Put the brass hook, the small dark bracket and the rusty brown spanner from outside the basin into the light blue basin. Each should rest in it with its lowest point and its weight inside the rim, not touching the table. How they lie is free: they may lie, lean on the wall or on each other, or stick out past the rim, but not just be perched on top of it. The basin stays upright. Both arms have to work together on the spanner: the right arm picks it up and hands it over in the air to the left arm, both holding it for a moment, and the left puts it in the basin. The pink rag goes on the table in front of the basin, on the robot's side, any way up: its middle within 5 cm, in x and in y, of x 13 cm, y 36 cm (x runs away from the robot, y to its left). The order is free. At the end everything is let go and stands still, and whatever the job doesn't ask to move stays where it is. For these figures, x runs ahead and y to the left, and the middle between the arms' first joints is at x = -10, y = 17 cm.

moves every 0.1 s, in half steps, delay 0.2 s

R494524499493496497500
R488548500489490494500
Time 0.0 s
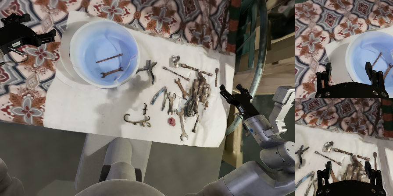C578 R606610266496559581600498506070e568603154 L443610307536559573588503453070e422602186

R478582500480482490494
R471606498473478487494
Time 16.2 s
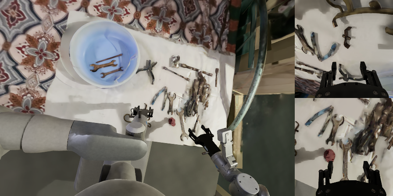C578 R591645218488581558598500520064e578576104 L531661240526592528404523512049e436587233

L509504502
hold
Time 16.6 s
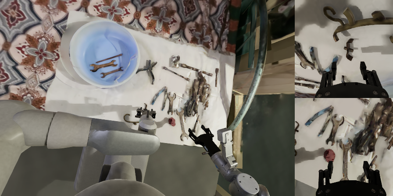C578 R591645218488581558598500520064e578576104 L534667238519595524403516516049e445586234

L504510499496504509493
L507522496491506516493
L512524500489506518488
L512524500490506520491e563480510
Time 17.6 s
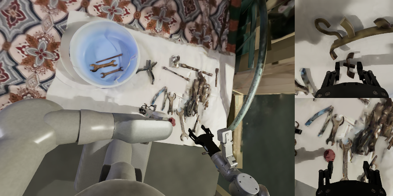C578 R591645218488581558598500520064e578576104 L535679238503599514402500520035e460584233

L500506498500500502469e507492507
L498504500500500502477
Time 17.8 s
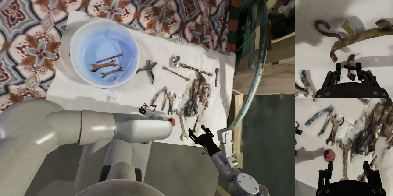C578 R591645218488581558598500520064e578576104 L536680238503599514402501520027e460584233

L496504499500500500478
L496504499500500500478
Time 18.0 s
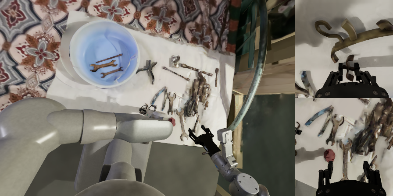C578 R591645218488581558598500520064e578576104 L536680238503599514402500520023e461584233

L496504499
L496500499
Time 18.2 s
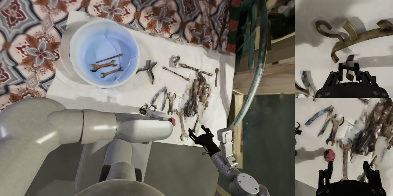C578 R591645218488581558598500520064e578576104 L536680238503599514402500520023e461584233

L496498499
L496498499
hold
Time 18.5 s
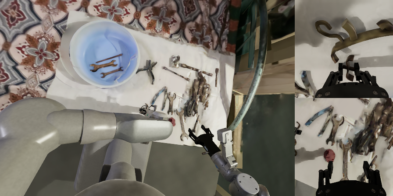C578 R591645218488581558598500520064e578576104 L536680238503599514402500520023e461584233

hold
hold
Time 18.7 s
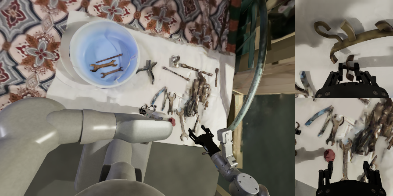C578 R591645218488581558598500520064e578576104 L535680237503599514402500520023e461583234

L499470504505498493490
L499442506507498486490
L491410528515488473490
L483388546521476463490
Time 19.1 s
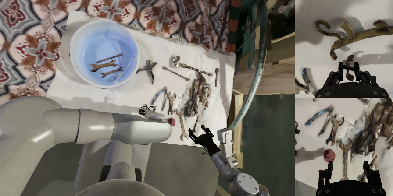C578 R591645218488581558598500520064e578576104 L535676237506599516402502520023e458583235

L466398564518468466490e405462535
L462414573514462471490e418460527
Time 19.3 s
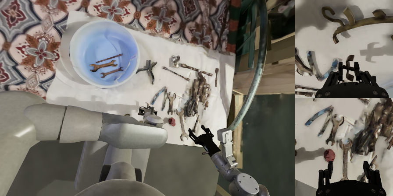C578 R591645218488581558598500520064e578576104 L535666241515596523402512514023e450581238

L455440593512456477490
L454464595504452481490
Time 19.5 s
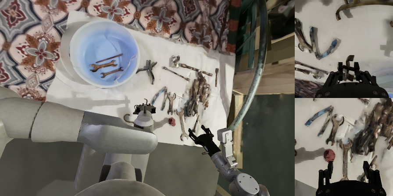C578 R591645218488581558598500520064e578576104 L532659245522593528402521506023e442578241

L448484598499448486490
L448494596496448489490
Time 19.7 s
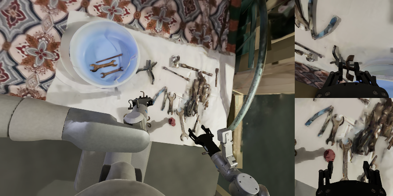C578 R591645218488581558598500520064e578576104 L527651257525589537406531487023e434576242

L447500600496446489490e478492500
L445500601498446488490e484492501
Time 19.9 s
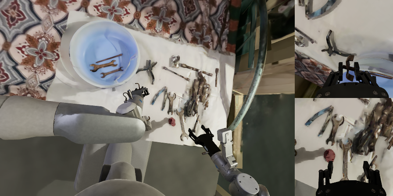C578 R591645218488581558598500520064e578576104 L523650264523589540410535474023e431576242

L446504605496448491490
L447512602492448491490
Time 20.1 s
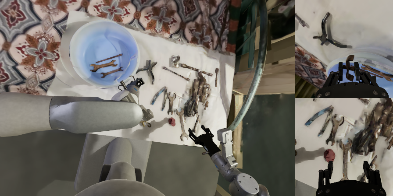C578 R591645218488581558598500520064e578576104 L516650276517589543421538453023e428575241

L448540596485450499490
L455564589480452502490
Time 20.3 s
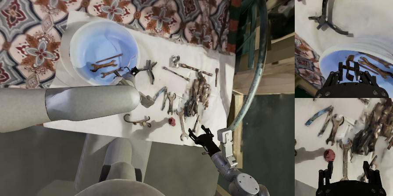C578 R591645218488581558598500520064e578576104 L510651286512589544432539438023e428575241

L467590568473462507490
L475606550467472511490
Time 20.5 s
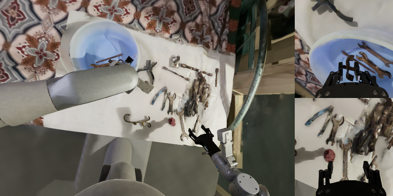C578 R591645218488581558598500520064e578576104 L505656296504592539444535425023e432576241

L489584529479482508490
L497558515491490504490
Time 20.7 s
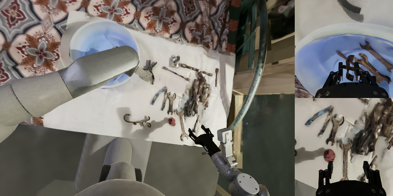C578 R591645218488581558598500520064e578576104 L501666302497596529453525415023e441578241

L503532504496498501514
L502510500500498500513
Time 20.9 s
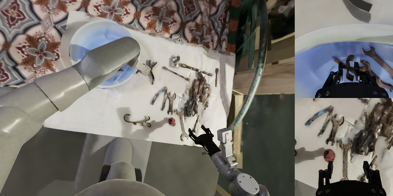C578 R591645218488581558598500520064e578576104 L500673305493597524457519412023e449578241

L504500497500500500511
hold
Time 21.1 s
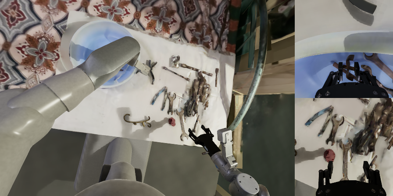C578 R591645218488581558598500520064e578576104 L500676305492597522458517411028e454578240

hold
hold
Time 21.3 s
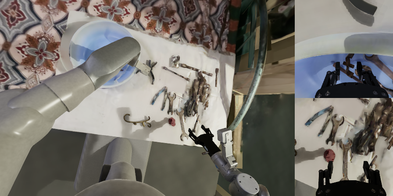C578 R591645218488581558598500520064e578576104 L500676305492597523458517411034e454578240

hold
hold
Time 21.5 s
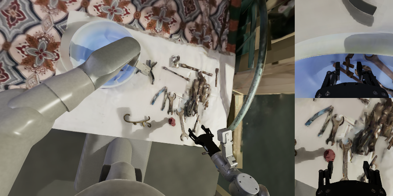C578 R591645218488581558598500520064e578576104 L500676305492597523458517411034e453578240

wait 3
L502478489506500491500
L504454481513500483500
L496424468522498475500
L501400455528498468500
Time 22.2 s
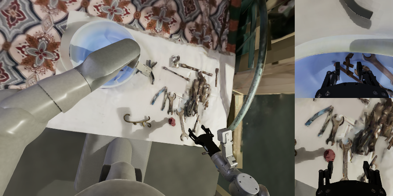C578 R591645218488581558598500520064e578576104 L501674304495597524458520411034e450579240

L501402433523498463500
L502410418517498462500
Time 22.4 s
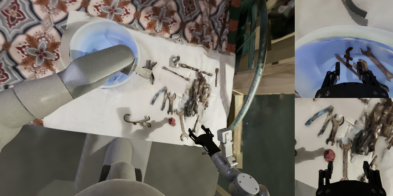C578 R591645218488581558598500520064e578576104 L502664300506594534462534414034e434580238

L504438397501498463510
L505458381489500465510
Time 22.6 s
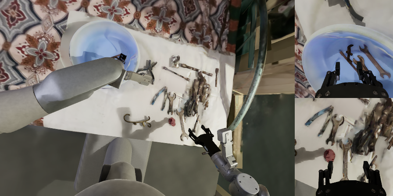C578 R591645218488581558598500520064e578576104 L503654294518589542468546417034e421582233

L505482374480500471515
L505498373474500475510
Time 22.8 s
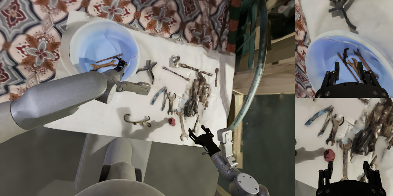C578 R591645218488581558598500520064e578576104 L504647283530586541475549416040e412583226

L507504372470500473514e458518423
L507506372468500474510e461514420
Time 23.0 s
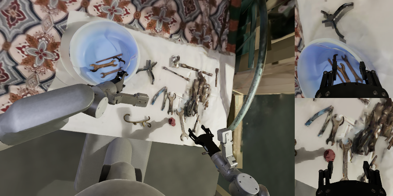C578 R591645218488581558598500520064e578576104 L505646270539585534479545413049e406584219

L507520374467500480515
L506534376468500484511
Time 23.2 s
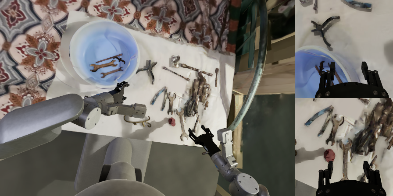C578 R591645218488581558598500520064e578576104 L507646257548584525483537409057e402586212

L507560393470498494507
L504582407470498504500
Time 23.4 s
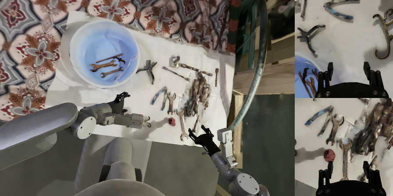C578 R591645218488581558598500520064e578576104 L508648245554583515485527405065e400587205

L505578436475498509500
L502566459484500509500
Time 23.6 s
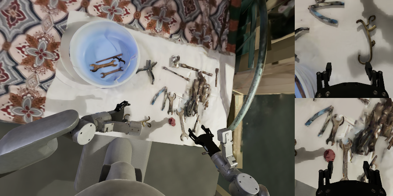C578 R591645218488581558598500520064e578576104 L509654235555583507486518403069e400588201

L501536484493500505500
L502512498
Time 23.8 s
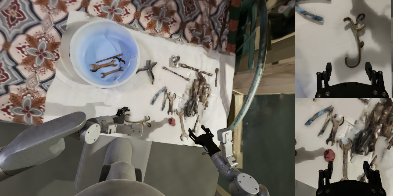C578 R591645218488581558598500520064e578576104 L509660229553585502486511402069e402590200

L500500502
hold
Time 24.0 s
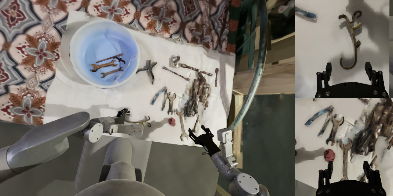C578 R591645218488581558598500520064e578576104 L509665227551586499486507401069e403592199

hold
L504512499499500504500
L508522498495498507500
L514524497493498507492
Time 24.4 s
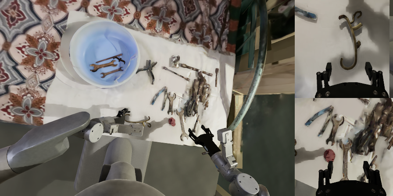C578 R591645218488581558598500520064e578576104 L509665227551586499486507401069e404592200

L514524499495500507492
L510538500495500507494
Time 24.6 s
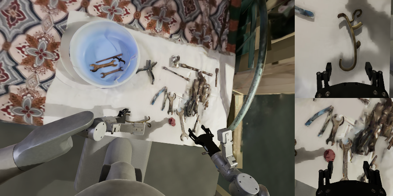C578 R591645218488581558598500520064e578576104 L510667227549587498486505401069e406593200

L502550502495500507500
L500540500
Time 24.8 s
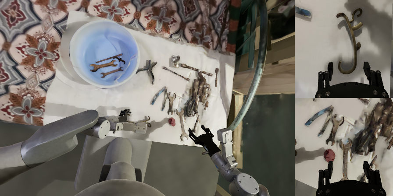C578 R591645218488581558598500520064e578576104 L511671226546589496486502401062e409595201

L500524500
L502512502500500500460
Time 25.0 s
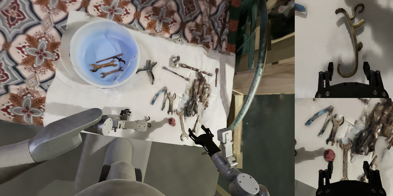C578 R591645218488581558598500520064e578576104 L511676226544590494486500401062e411596202

L500504500500500502460
L500500500500500500460
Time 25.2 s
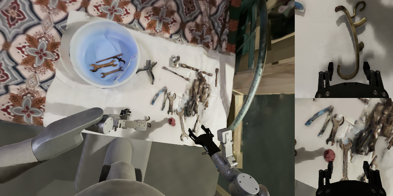C578 R591645218488581558598500520064e578576104 L511677226544590494486500401056e412596202

L500500500500500500460
L500500500500500500460
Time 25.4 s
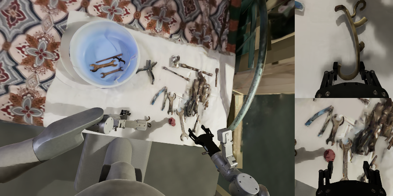C578 R591645218488581558598500520064e578576104 L511678226543590494486500401043e412596202

L500500500500500500460
hold
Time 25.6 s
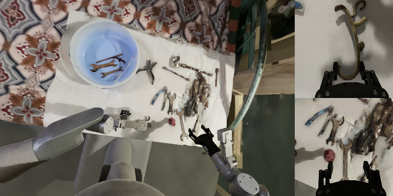C578 R591645218488581558598500520064e578576104 L511678226543590494486500401043e412596202

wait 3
L499472504503498495490
L499442506506498489490
L489408527508496488490
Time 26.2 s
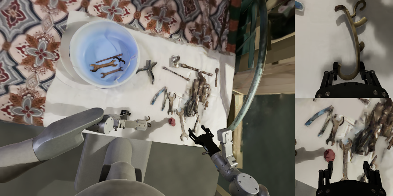C578 R591645218488581558598500520064e578576104 L511677226544590495486501401043e412596202

L477390546508494490490
L462408583509484492490
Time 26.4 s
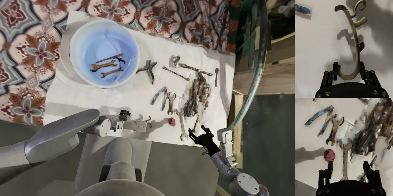C578 R591645218488581558598500520064e578576104 L511672227546588496487503401043e409595201

L452434606507476495490
L440466620504470497490
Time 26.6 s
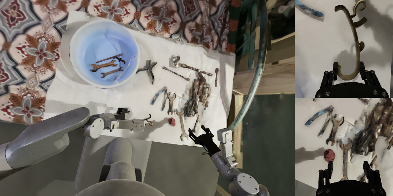C578 R591645218488581558598500520064e578576104 L508660233550587500491505401043e404591202

L441482622502468500490
L435496625502466502490
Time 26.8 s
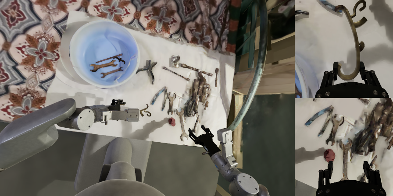C578 R591645218488581558598500520064e578576104 L503654244551586506501507400043e401589202

L438496627502466500490
L438496629502466500490
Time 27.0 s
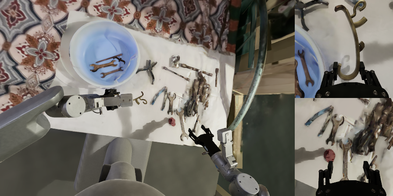C578 R591645218488581558598500520064e578576104 L497653256550586512512507401043e400588203

L442494628502466500490e524512518
L442496628502466500490e531514522
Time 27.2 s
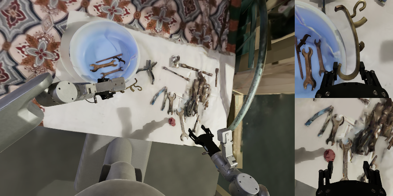C578 R591645218488581558598500520064e578576104 L490654268548586518524507403043e400588204

L442498626502466500490
L443514624498470500490
